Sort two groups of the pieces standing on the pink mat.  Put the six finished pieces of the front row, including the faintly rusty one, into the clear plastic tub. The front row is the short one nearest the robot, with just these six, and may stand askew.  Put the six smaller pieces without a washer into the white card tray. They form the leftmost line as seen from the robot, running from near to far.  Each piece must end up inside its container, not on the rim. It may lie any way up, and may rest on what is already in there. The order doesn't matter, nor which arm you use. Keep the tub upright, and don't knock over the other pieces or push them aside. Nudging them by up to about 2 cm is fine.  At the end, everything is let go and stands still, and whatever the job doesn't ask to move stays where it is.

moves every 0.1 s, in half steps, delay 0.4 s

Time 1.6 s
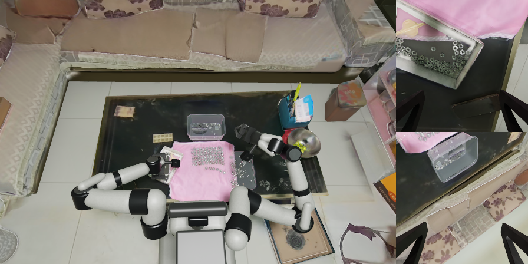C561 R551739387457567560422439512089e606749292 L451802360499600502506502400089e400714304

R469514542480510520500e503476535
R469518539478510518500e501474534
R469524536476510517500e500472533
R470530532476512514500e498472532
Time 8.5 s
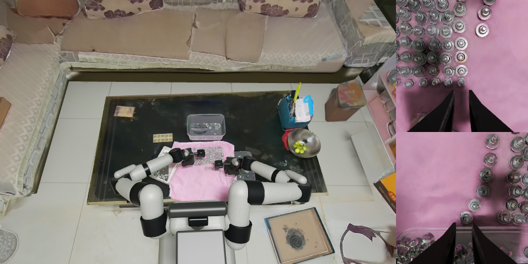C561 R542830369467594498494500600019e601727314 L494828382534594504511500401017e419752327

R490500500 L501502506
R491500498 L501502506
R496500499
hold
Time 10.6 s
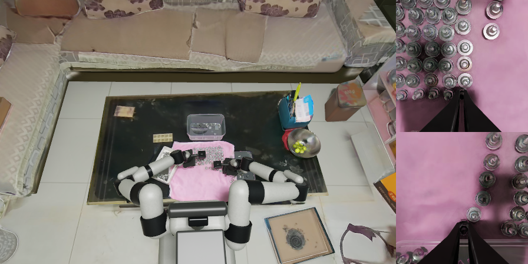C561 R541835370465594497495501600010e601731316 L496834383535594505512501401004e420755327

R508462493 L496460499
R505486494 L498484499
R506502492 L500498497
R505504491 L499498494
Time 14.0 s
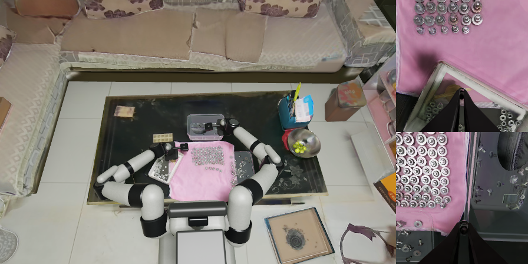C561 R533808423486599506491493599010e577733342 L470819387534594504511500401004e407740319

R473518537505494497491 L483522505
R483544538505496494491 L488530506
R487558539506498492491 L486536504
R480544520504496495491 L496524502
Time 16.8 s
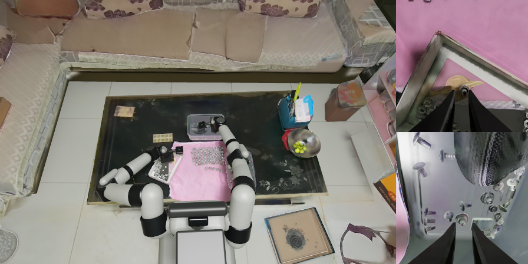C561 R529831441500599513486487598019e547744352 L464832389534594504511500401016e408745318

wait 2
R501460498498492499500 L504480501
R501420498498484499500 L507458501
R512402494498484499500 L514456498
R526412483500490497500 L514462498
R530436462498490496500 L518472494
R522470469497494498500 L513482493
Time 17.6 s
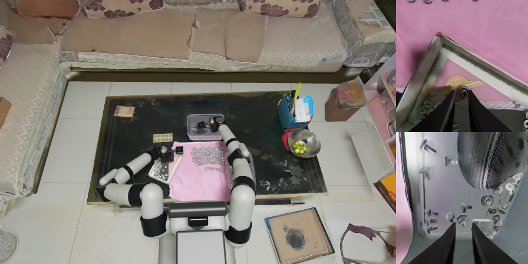C561 R526825439499599512479488597019e551741352 L465830389535594504511501401016e407744318

R524486460497494498500 L516486492
R520494436496490499500 L522488492
R519494421496486499500 L530486491
R526494451498494499500 L526488493
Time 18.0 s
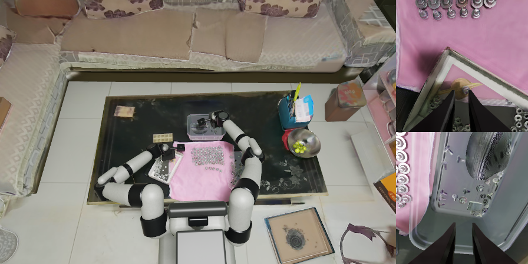C561 R528810436498599513472487595019e563733349 L467824390534594506511502401016e407742318

R524498453500496497500 L525492491
R514506437498490499500 L526494490
R513510419496486499500 L533494490
R519508446497494498500 L528494494
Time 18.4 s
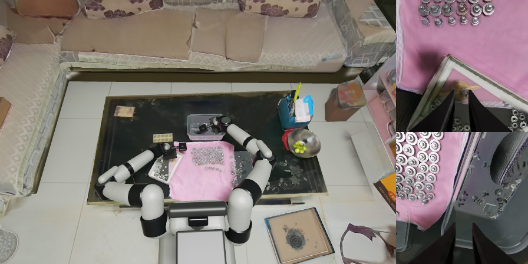C561 R530809424498599511464490593019e573729344 L470822390534594506512502401016e408742319

R520508449497492498500 L527496495
R513510439498488499500 L529496495
R513514432497486500500 L532496495
R516520431496486499500 L534496496
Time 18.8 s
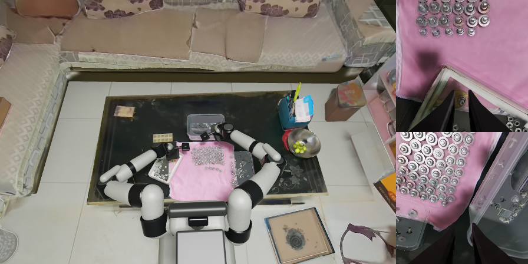C561 R532811412499600509458491590019e581725339 L474821389534594505511501401016e409743321

R517520430497484498500 L534496496
R512516446497486498500 L527498495
R512512453498484499500 L527498498
R511512447498480499500 L530498498
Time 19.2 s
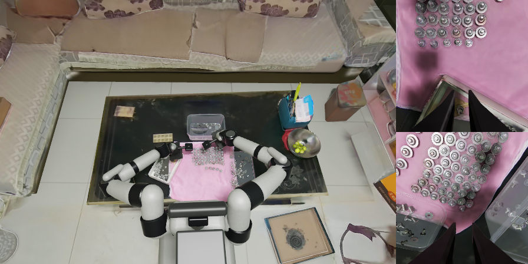C561 R533812402498600509451491587019e586722334 L479821388534594504512500401016e411744323

R511516437497478498500 L537500496
R513520439497480498500 L534500496
R511516447497478498500 L530502498
R510516452497478498500 L528506499
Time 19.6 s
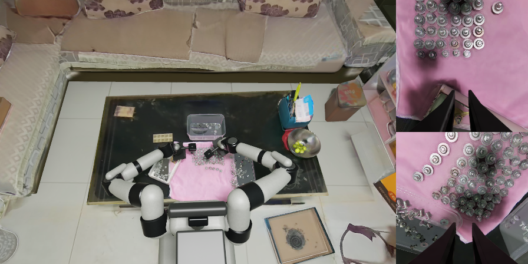C561 R534815391498600508440493580019e589720330 L485821388535594504511500401016e413746325

R509516459498478499500 L524510499
R508518461496478499500 L524512496
R508522468496478499500 L520516498
R507526475497478498500 L517520498
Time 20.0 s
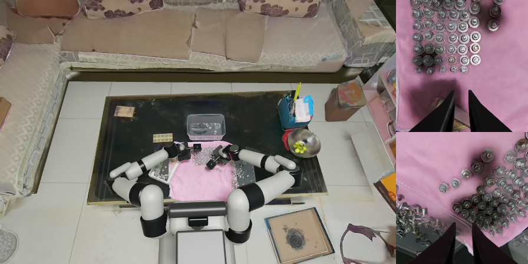C561 R536819380499600505429496571019e592719326 L491821388535593504511500401016e416748327

R508528483497480498500 L509524495
R504530485496480499500 L505524494
R497520490496486499500 L500518497
R496518492497486498500 L500516497
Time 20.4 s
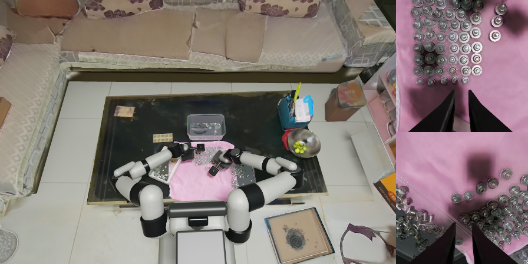C561 R537822375499600504419497559019e592719325 L495822389535594505511502401016e419750329

R498516493497484498500 L502514497
R499518492496486499500 L501516496
R501514493497490500500 L501512496
R498512493497490500500 L501512496
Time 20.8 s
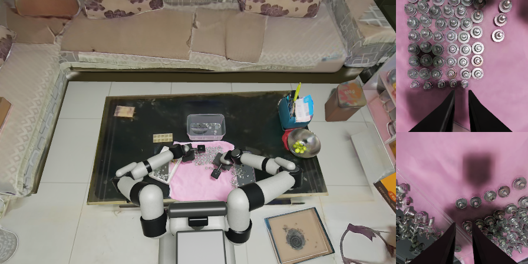C561 R537826375499600503414498551019e592720326 L495826389535594505511501401016e421752329

R498512493497488500500 L501512496
R498514493498486499500 L501514496
R499512494498488499500 L501512496
R499508494497494500500 L502508497
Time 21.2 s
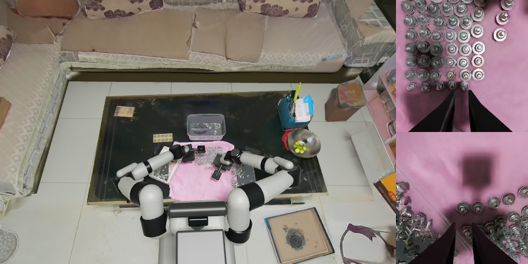C561 R537828374500600501410499544019e591721328 L495828389535594505511501401016e421753329

R499506494 L502504497
R499504492 L500504497
R498502493 L500504497
R498502493 L500504497
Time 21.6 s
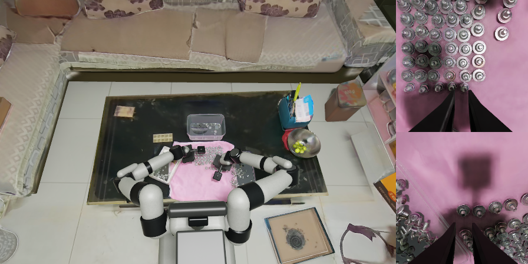C561 R537830374501600500408500539019e590722329 L495829388535594505512501401016e421753328

R499502494 L500502497
R498502496
hold
hold
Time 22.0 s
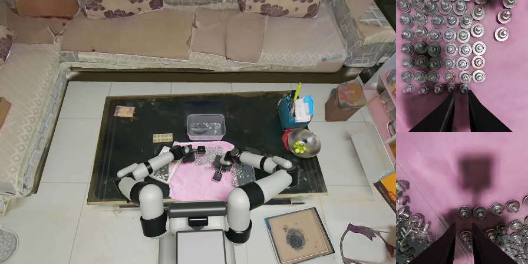C561 R537830373500600500408501538019e590722329 L495830388535594505511501401016e421754329

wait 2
R498518499 L500518497
R498536496 L501538496
R497530498500500500481 L501532493500498500484
R499510502501500498481 L502514494498500499484
R501500506501500498492 L503500500500500500495
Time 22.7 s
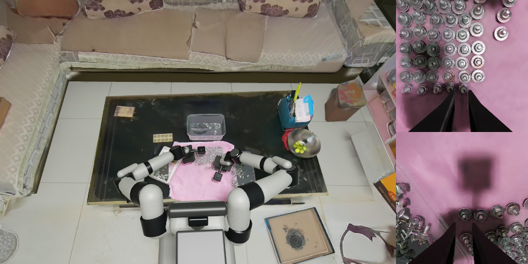C561 R537831373500600499407501538019e590723329 L495830388534594505511501401016e422754328

R502500504
R502500504
R502498504
R502470501 L496468499
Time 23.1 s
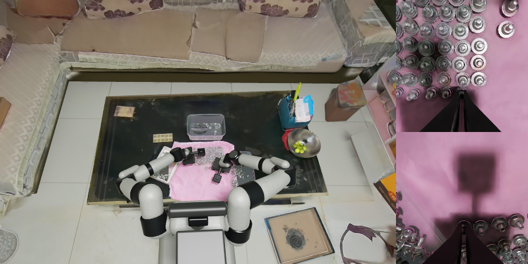C561 R536835372500600499407500537004e589726330 L495835387534594505512501401004e422756328

R504440498 L492440497
R504424498 L497424498
R513430500 L494430501
R508460496 L496458499
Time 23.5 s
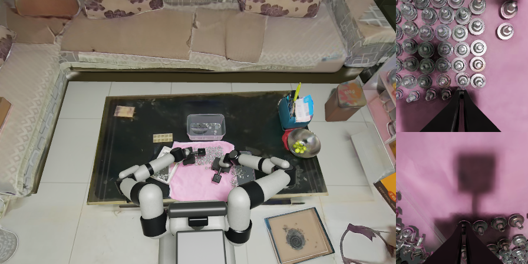C561 R536834372500600499407501537004e590724329 L495834387534594505512501401004e422755328

R505484497 L497482500
R504498495 L498496499
R502498494 L500498497
R502498494 L501498496
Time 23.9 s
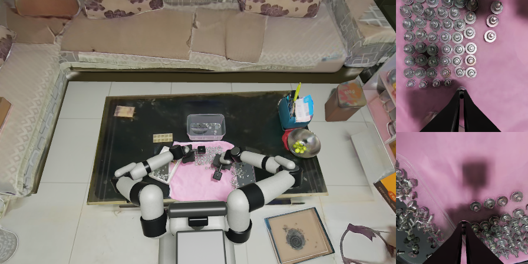C561 R537821373501600501407500537004e591718326 L495822387534594505511502401004e419750328

R502498494
R502500494
hold
hold
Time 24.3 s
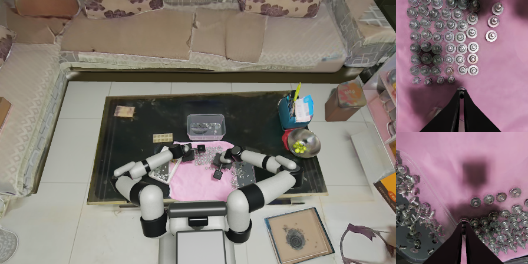C561 R537821373501600500407501538004e592717326 L495821387534594505511501401004e419749328

hold
R495490529502510501496 L486496499
R491480557503520502496 L468492498
R488478570506522502496 L462492500
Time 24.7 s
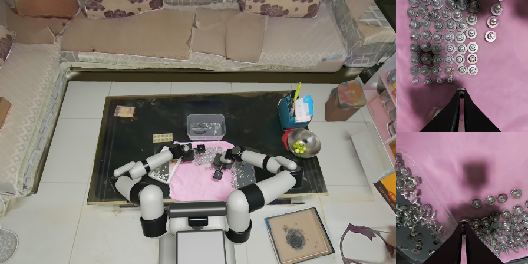C561 R537821372501600500407501538004e592717326 L495821387534594505511501401004e418749328

R485480567504520501496 L466494501
R482482568502522501496 L470494499
R482476578504524501496 L467494500
R486486547503516502496 L477496500
R487490543503516502496 L477496500
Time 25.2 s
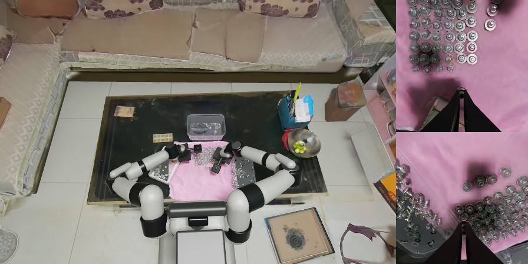C561 R536817382500600500413499549004e590718328 L489820386534594504512500401004e415747326

R487486558503520502496 L476494499
R483480576504524501496 L467494500
R483484550503516502496 L474498500
R483488548502516501496 L477498500
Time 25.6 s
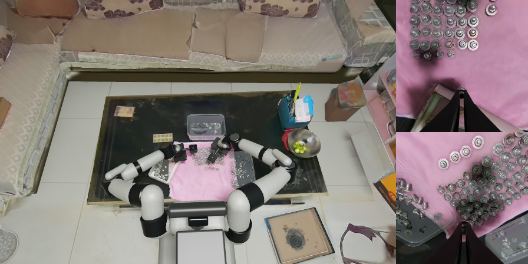C561 R534813393499600503420497560004e587719333 L483820385534594504512500401004e411744323

R486488560502520501496 L474498500
R482482575503524502496 L467498500
R480488548503516502496 L476500499
R480494548503516502496 L478500498
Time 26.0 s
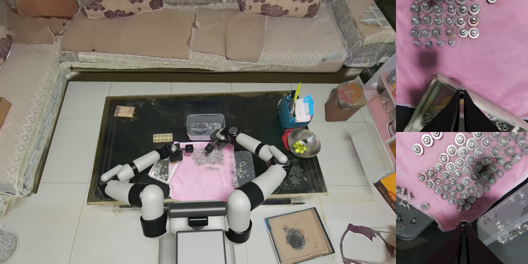C561 R532810404499600504429496570004e583722337 L478819385534594504512500401004e409742321

R484498559502520501496 L476502499
R482496575503524502496 L467504500
R482496549503514502496 L476506499
R482504549504516501496 L478512498
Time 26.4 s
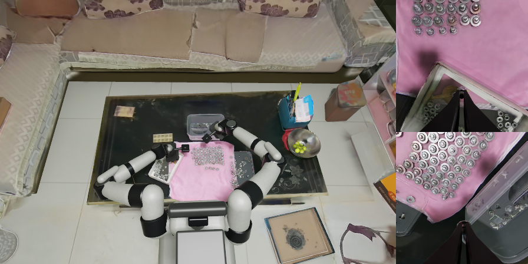C561 R530807416499600507439494579004e577724341 L473818385534594505512501401004e406739318

R486514560503522500496 L476518499
R481518572503524500496 L464524500
R478510544502514501496 L474516500
R477532525502514501496 L483520502
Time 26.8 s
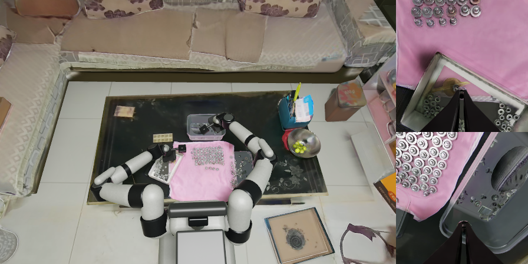C561 R528806427498600509450491586004e569728346 L469819385535594505511501401004e405738316

R487560526502520501496 L489530504
R491574528503524502496 L486538502
R484548513502514501496 L493526502
R481536505502510501496 L499518504
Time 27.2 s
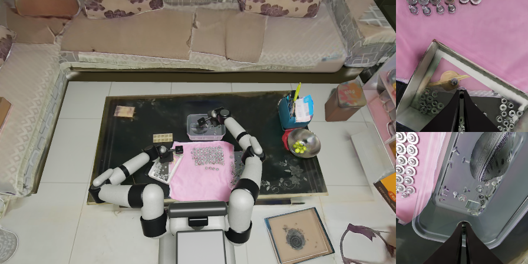C561 R526809438499599510462490592004e558732351 L465822385535594504511500401004e404739315

R489534504504510501496 L499518507
R496536505504512501496 L498518506
R498538499501510498496 L498516506
R496530499501508498496 L497514508
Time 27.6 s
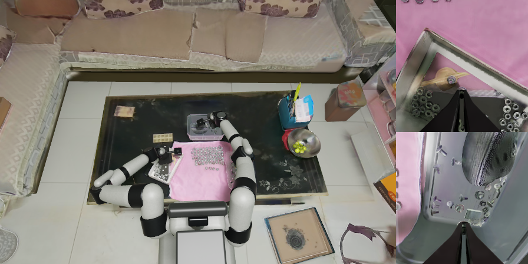C561 R525820441499599510473490596004e550738353 L463827384534594503511499401004e404741315

R492520501503506500496 L499512507
R493516502503506500496 L499510507
R502516501 L499508507
R499516502501504498496 L497508508
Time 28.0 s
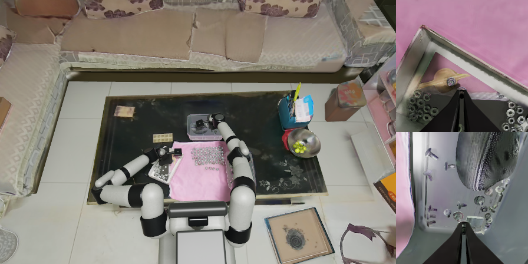C561 R525826441499599512480488597004e546740353 L463830384534594503511499401004e405742315

R497516500500504500496 L497508508
R493516499502504501496 L498508506
R492514497 L498508506
R496510499501502498516 L498506506503500500514
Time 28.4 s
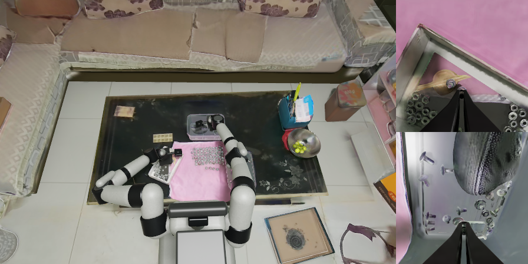C561 R526828441500599513483487598004e544742353 L463831384534594503511499401004e405743315

R497504500501502498516 L497504508503500500513
R496504499501500498513 L498502509503500502511
L498502506
L499502504
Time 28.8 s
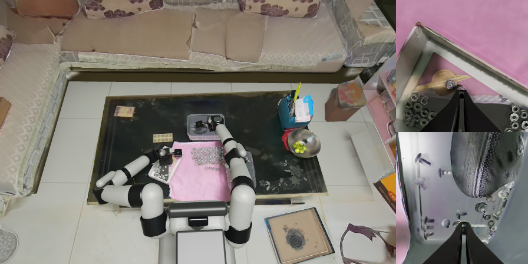C561 R525830441499599513485487598006e543743353 L463832384535594503511499401005e405744315

L496502505
L498502503
hold
hold
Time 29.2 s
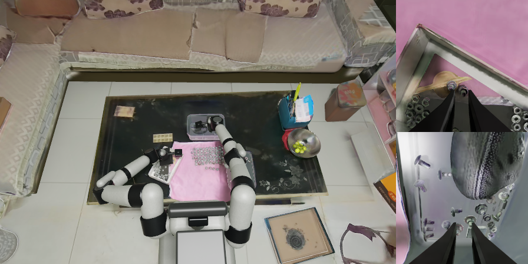C561 R525830441499599513485487598018e543743353 L463832385535594504511500401016e405744315

hold
hold
hold
hold
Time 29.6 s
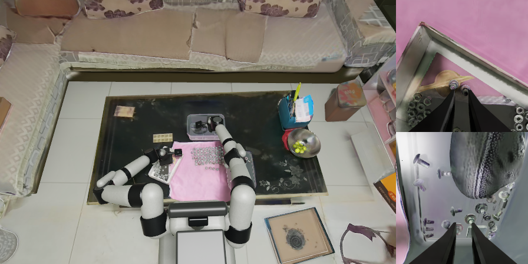C561 R525830441500599514485486598018e544741353 L463832385534594504511500401016e405743315

R500460500497488500500 L504476501
R500420500496476499500 L509452502
R512398494500472497500 L522446505
R523404487502476497500 L523456506
R528428468497478495500 L528468499
R534458450495480496500 L538476500
R528476435497478498500 L547482499
R523486429497476498500 L547484502
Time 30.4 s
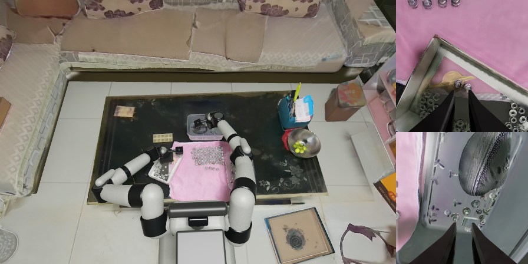C561 R521815439497599512467487593018e553734352 L464824387532594506512503401016e405741316

R522492456500486497500 L534488499
R519494456500486497500 L533492500
R512498443498480499500 L537496501
R513504426497476498500 L546496503
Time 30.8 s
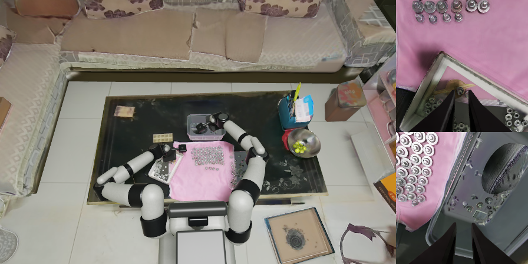C561 R525810426498600508452492588018e566727347 L470822388533594506513502401016e407741319

R517502452498486499500 L530498501
R516502454498486499500 L526498503
R512506443498480499500 L530500504
R511512427497474498500 L539498505
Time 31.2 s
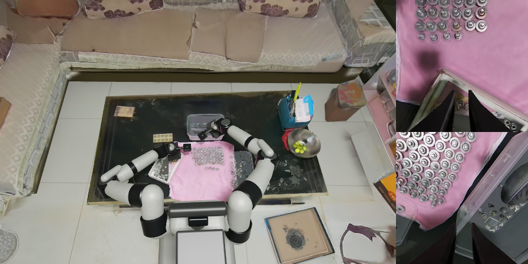C561 R526811415498600507441493581018e574724343 L478821388534594505512501401016e410743322

R516510454498484499500 L532496502
R518510455500484497500 L528500504
R514510447500480497500 L531504506
R510516429497474498500 L538504507
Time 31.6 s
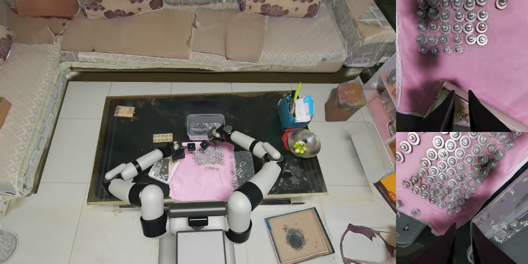C561 R527812403498600505431495573018e580721339 L483821389534594505512501401016e413745325

R512512453498484499500 L530498504
R513512454500484497500 L523506503
R512516446500478497500 L523516506
R511520435498476499500 L528522504
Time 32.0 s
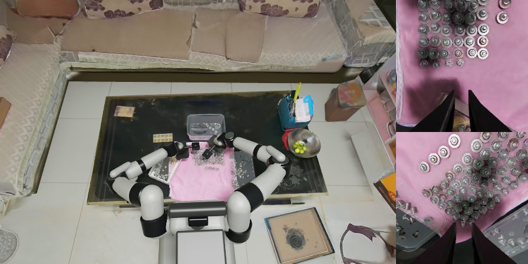C561 R529816392498600503423497563018e584719335 L489822390534594505512501401016e417748327

R513516451498484499500 L526512503
R509520476498486499500 L511516499
R504528488498486499500 L501520498
R504532488498488499500 L500522497
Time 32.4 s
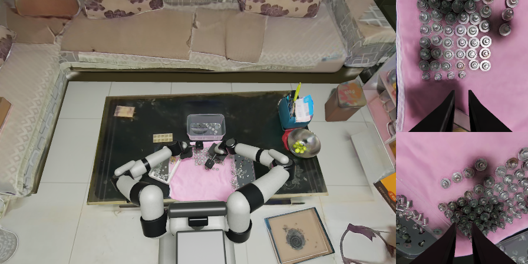C561 R530819382499600502415498553018e586718332 L494823392534594505511501401016e420750330

R500528487498488499500 L504518498
R499522489500490500500 L506512499
R499516492500492500500 L503510500
R500514490498492499500 L504508498
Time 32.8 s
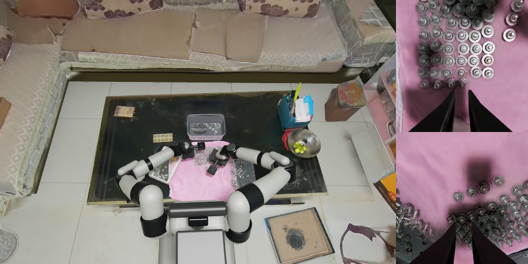C561 R532824378500600501411499546018e587719331 L494826392533594505512501401016e423752331

R501512493498492499500 L502508497
R499512494500494500500 L502508497
R499512494500494500500 L503508500
R501514493498494499500 L503508500
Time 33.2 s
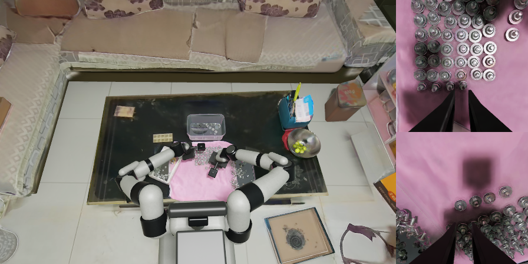C561 R532827377500600500409500542018e586721332 L495828392533594505512501401016e423753330

R499510494 L504506498
R501504496 L502502497
R501502496
hold
